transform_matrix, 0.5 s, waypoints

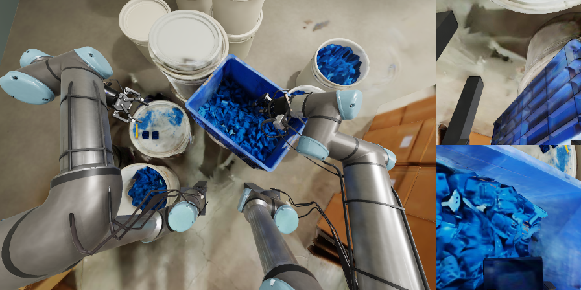R 501 -97 767, 33 53 -78, 40 67 62, 39. L 464 428 759, -22 -66 -72, 97 -20 -11, 85. Camera 248 74 1308, 13 1 -99, 2 -100 -1
right matrix: -0.853 0.404 0.329 0.501 0.521 0.669 0.529 -0.097 -0.006 0.623 -0.782 0.767; gripper: 0.039
left matrix: 0.074 0.974 -0.215 0.464 0.728 -0.200 -0.655 0.428 -0.681 -0.108 -0.724 0.759; gripper: 0.085

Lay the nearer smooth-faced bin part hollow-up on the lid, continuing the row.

right matrix: -0.882 0.153 0.446 0.471 0.471 0.293 0.832 0.043 -0.004 0.944 -0.330 0.797; gripper: 0.027
left matrix: 0.060 0.933 -0.355 0.529 0.307 -0.356 -0.883 0.266 -0.950 -0.056 -0.308 0.824
